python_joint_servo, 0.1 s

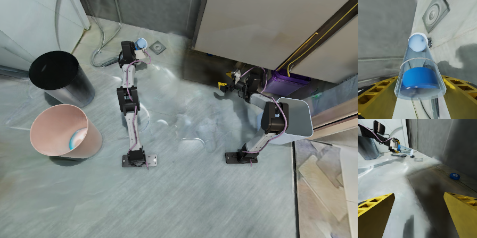R joints -4 108 60 23 -51 -20, 480 -214 148, 62 74 -27, 77 -64 0, 94. L joints 6 148 131 -15 6 81, 697 365 123, 86 -3 -52, -51 -21 -83, 71. Camera -119 185 1045, 34 -10 -93, -4 -99 10
right.servo_j([-0.062, 1.892, 1.049, 0.404, -0.888, -0.358])
right.gripper.move(0.094)
left.servo_j([0.109, 2.582, 2.289, -0.256, 0.112, 1.417])
left.gripper.move(0.071)

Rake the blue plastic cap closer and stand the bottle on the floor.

left.servo_j([0.125, 2.621, 2.373, -0.191, 0.068, 1.439])
left.gripper.move(0.050)
